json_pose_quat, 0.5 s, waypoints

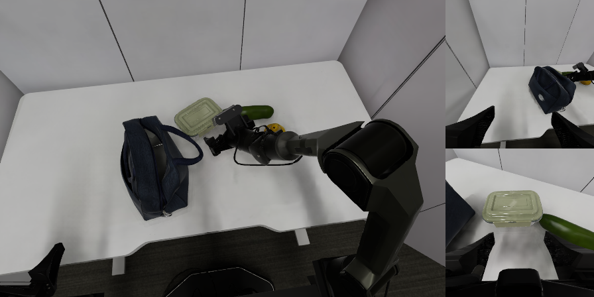R 416 -73 55, 65 40 -64, 52 -85 0, 95. L 107 291 252, 86 -9 -51, -13 -99 -3, 100. Camera 18 -28 688, 47 -6 -88, -13 -99 0
{"right": {"position": [0.416, -0.073, 0.055], "rotation": [0.115, -0.872, -0.246, -0.406], "gripper": 0.095}, "left": {"position": [0.107, 0.291, 0.252], "rotation": [0.019, 0.866, -0.062, 0.496], "gripper": 0.100}}

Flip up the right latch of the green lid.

{"right": {"position": [0.429, -0.047, 0.036], "rotation": [0.119, -0.871, -0.245, -0.408], "gripper": 0.096}}
